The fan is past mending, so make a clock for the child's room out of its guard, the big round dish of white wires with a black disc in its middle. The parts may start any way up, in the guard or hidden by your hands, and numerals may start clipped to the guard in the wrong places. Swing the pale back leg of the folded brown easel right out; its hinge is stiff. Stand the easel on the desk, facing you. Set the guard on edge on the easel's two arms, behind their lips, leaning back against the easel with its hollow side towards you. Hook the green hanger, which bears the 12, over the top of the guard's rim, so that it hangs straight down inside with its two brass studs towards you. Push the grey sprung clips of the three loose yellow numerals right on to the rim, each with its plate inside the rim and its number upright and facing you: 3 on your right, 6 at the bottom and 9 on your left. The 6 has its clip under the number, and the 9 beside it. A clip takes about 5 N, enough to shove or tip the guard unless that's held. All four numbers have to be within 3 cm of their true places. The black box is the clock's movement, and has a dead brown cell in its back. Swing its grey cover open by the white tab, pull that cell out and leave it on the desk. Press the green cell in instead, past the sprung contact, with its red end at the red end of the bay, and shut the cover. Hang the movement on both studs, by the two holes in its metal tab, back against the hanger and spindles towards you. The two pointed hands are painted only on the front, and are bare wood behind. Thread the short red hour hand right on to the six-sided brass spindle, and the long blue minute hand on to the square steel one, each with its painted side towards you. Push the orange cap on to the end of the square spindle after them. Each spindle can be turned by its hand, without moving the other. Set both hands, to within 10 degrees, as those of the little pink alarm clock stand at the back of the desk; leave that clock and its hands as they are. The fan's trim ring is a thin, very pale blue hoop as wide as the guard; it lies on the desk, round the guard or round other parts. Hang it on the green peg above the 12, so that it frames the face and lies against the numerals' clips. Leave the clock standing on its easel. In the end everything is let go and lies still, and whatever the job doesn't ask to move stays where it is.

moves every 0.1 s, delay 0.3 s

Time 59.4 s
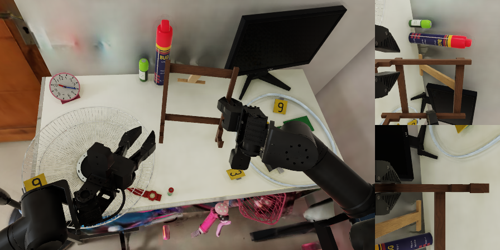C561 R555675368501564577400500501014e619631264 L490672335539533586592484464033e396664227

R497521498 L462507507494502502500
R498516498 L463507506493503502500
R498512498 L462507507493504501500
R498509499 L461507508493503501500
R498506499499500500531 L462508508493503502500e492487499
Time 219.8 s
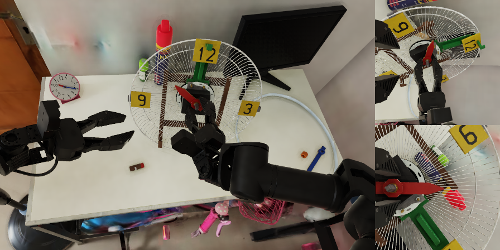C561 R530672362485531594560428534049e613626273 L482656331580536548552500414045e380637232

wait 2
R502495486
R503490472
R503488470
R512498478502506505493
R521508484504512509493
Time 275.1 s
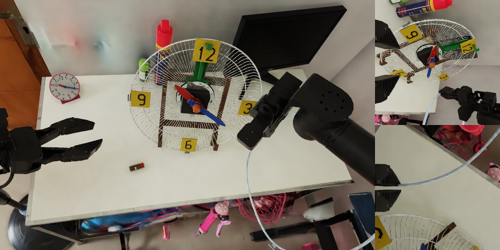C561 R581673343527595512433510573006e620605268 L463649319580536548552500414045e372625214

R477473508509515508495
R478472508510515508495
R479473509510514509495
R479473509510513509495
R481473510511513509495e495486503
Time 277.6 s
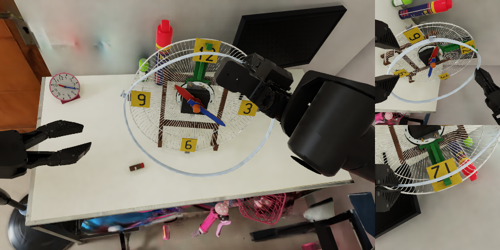C561 R554621366499552586538421548006e615599272 L460648317580536548552500414045e370622210

R500499508505502502495e503495496
R500499508504502502495e503492495
R504497507504502501495
R503497505503501501495
R502498502
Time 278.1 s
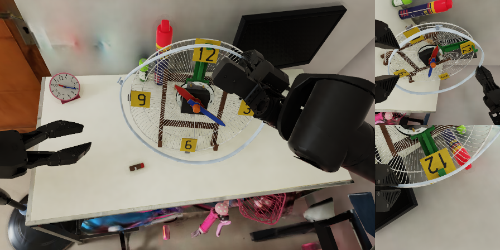C561 R554621368500546589542419541006e616600272 L460648317580536548552500414045e370622210

R501498501
R501498500
R501498501
R500498501
R500498501
R500498501
R500497501
R500497501
R500498501
R500498501
R500497501
R498498508499498497495
R495499516498497494495
R495500519498497495495
R496502518499498496495
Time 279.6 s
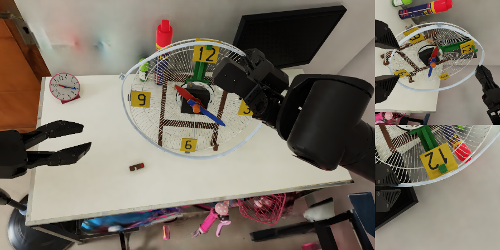C561 R554621370499545589541419541006e616599272 L460648317580536548552500414045e370622210

R499500511
R499502509e498491500
R500502511e499491499
R502501510
R501502505
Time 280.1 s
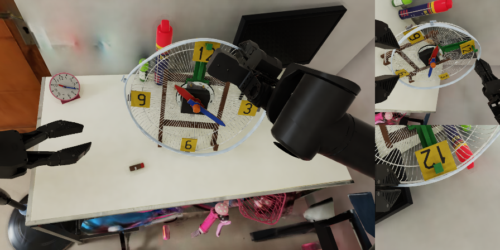C561 R552623377499547588535417544006e613597274 L460648317580536548552500414045e370622210

R500503502
R500504501
R501505499
R501505498
R500505497
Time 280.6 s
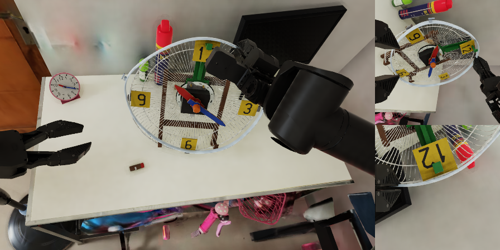C561 R552625380500546589535417544006e613596274 L460648317580536548552500414045e370622210

R500502498e502494497
Re501493497
R503496501
R502497501
R501497501
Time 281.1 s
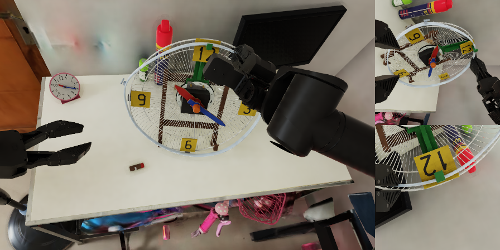C561 R552628378499547588535417544006e613596274 L460648317580536548552500414045e370622210

R501497501
R501497501
R501497501
R501497501
R501498501
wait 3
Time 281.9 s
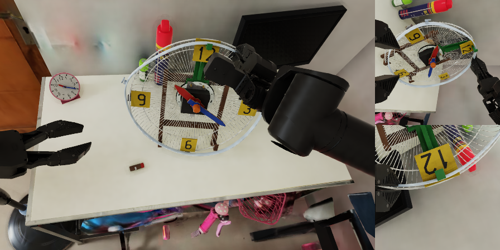C561 R552627379500546589535417544006e613595274 L460648317580536548552500414045e370622210

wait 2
R500502502499499500495
R500504504498498501495
R501504503
R501502501
hold
R499501500500500500530
R499501500500500500530
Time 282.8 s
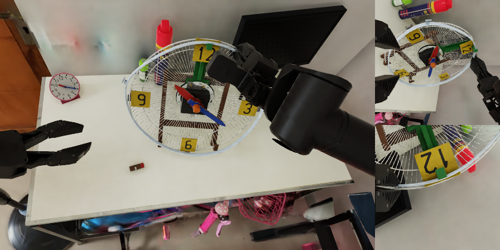C561 R552628380498548588535418545006e614595273 L460648317580536548552500414045e370622210

R499501499499500500525
R499502499499500500510
hold
hold
hold
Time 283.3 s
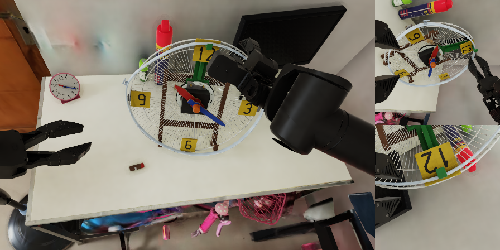C561 R552628380498548588535418545034e614595273 L460648317580536548552500414045e370622210

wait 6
R500494489
R500488477
R502483473
R504483473
R514489473
R521493474
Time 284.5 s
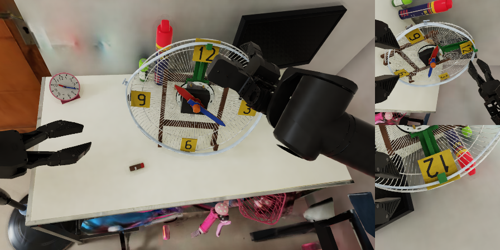C561 R552626373498549587535419546034e616595270 L460648317580536548552500414045e370622210

R521498480
R522500483
R526503483
R526505483
R515503489
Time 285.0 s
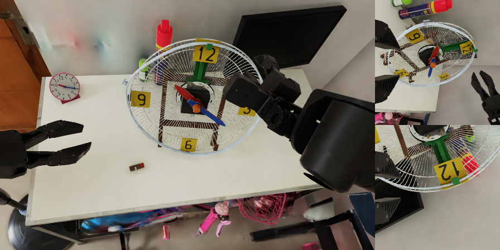C561 R561623361498548588535418546034e624597261 L460648317580536548552500414045e370622210

R512502491
R512501491
R513502491
R510502493
R508502494
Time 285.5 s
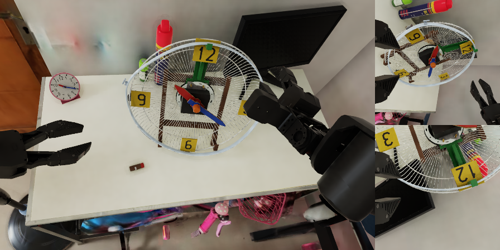C561 R570625355498548588535418546034e630602250 L460648317580536548552500414045e370622210

R506501495
R505501496
R505501496
R505502496
R505502496
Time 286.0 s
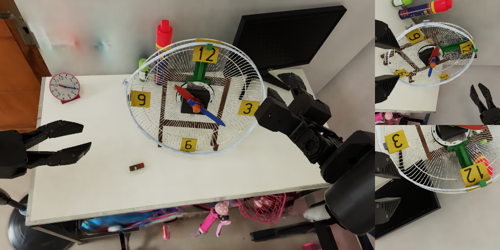C561 R575626352498548588535418545034e632605244 L460648317580536548552500414045e370622210

R502502497
R500501499
hold
hold
hold
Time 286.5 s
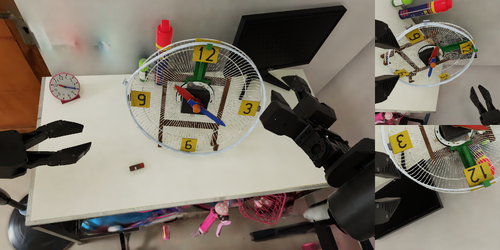C561 R577626351498548588535418545034e633607241 L460648317580536548552500414045e370622210

hold
hold
hold
hold
hold
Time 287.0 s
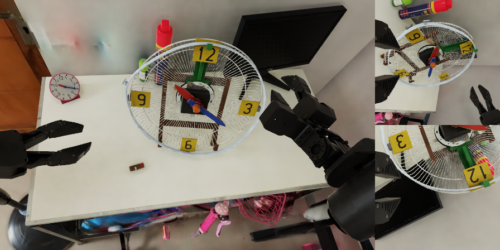C561 R576626351498548588535418546034e633607241 L460648317580536548552500414045e370622210

hold
hold
hold
hold
hold
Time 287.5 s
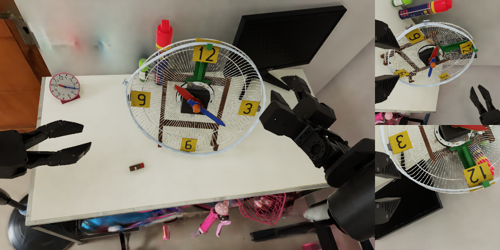C561 R576626351498548588535418546034e633607241 L460648317580536548552500414045e370622210

done
